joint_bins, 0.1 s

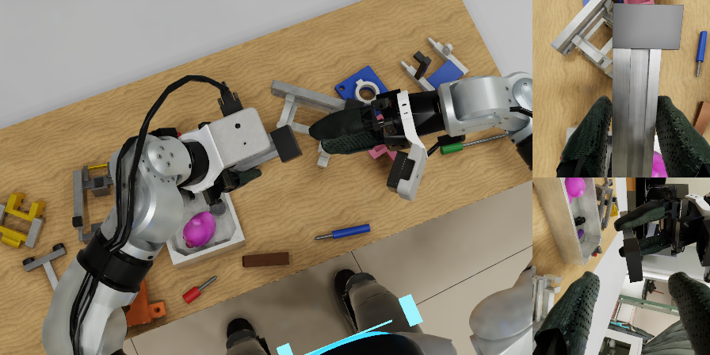R joints -35 -62 22 11 -11 -63 29, 286 -81 215, 23 92 -30, 7 30 95, 53. L joints -86 48 -56 0 -30 55 -68, 308 14 181, 9 -58 -81, -99 1 -12, 29. Camera 85 78 951, 24 -10 -97, -38 -92 0

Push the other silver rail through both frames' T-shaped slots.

129 132 121 124 115 128 125 183 128 128 128 128 128 128 128 0
